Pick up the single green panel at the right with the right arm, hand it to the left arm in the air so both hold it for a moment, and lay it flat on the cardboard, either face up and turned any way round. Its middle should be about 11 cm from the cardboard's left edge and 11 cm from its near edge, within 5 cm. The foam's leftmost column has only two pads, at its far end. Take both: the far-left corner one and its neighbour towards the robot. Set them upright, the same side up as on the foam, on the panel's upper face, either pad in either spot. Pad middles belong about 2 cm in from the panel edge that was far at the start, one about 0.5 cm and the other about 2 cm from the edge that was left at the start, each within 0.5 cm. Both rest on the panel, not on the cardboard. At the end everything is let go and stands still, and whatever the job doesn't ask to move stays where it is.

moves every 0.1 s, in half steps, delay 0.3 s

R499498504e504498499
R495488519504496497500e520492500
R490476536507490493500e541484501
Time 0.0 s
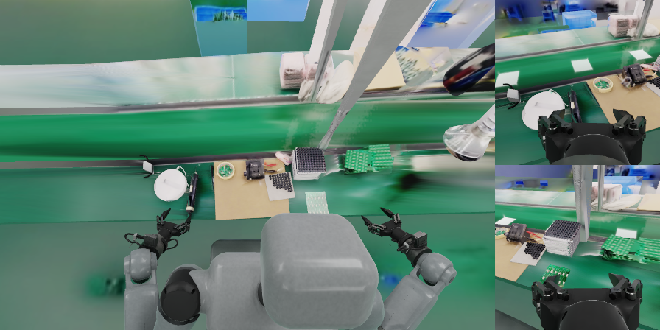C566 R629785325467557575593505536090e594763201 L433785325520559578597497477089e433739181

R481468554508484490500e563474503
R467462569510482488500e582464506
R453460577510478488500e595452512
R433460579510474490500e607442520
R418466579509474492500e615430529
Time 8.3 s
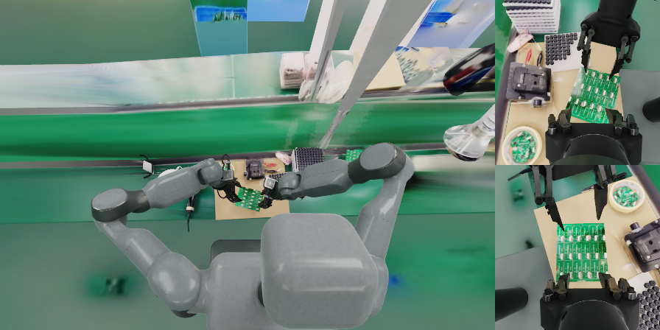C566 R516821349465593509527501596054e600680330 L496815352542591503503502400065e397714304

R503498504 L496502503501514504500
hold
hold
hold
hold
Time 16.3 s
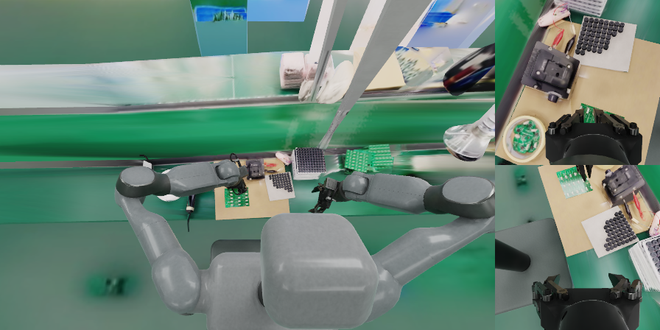C566 R570803342465593509526501596089e635658294 L502827365526595520544507411019e415708321

L587508535505460503500e600532527
L570510528503468504500e596512524
L554508529505476503500
L523520524503486504500
L509528515
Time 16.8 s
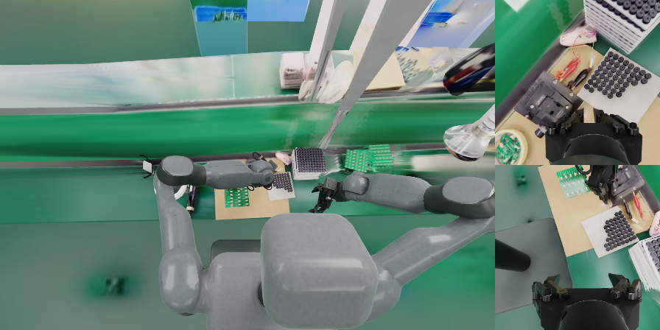C566 R570803342465593509526501596089e635658294 L524828373510595531573514433019e441712332

L501516508e517492503
L498506502e509486505
hold
hold
hold
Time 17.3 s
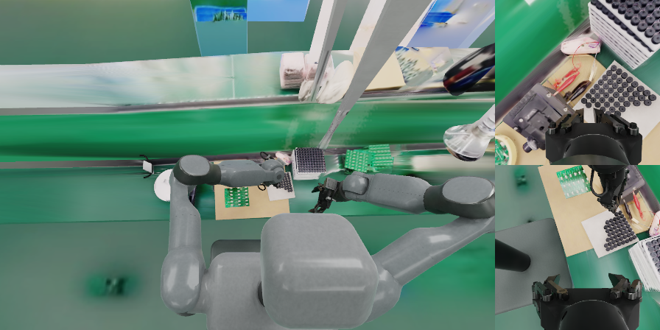C566 R570803342465593509526501596089e635658294 L528832377505594533578517440019e452714334

hold
L498516502
L497534507
L499532508
L504520510
L503506508e515492503
Le509490503
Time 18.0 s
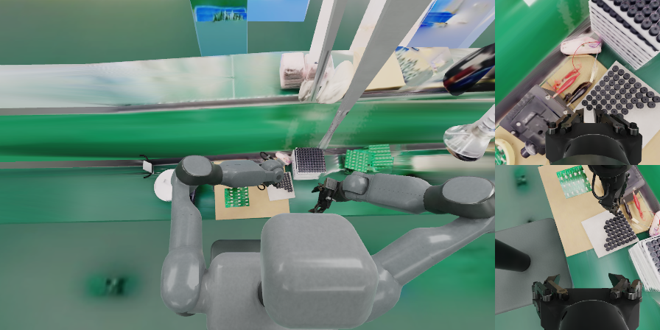C566 R570803342465593509526501596089e635658294 L528835378505594533578517440019e453715334

hold
hold
hold
hold
L500502498500500500490
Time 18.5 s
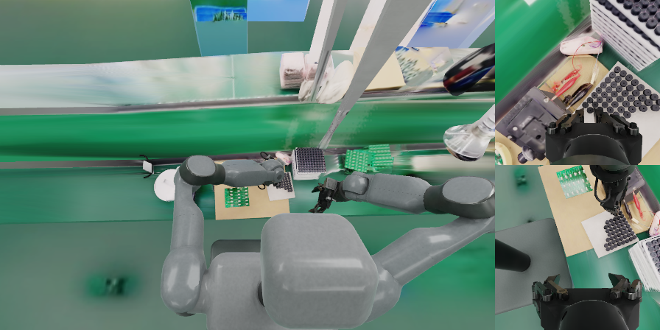C566 R570803342465593509526501596089e635658294 L529837380505594533578517440019e456715334

L500502500500500500490
L500500500500500500493
hold
hold
hold
hold
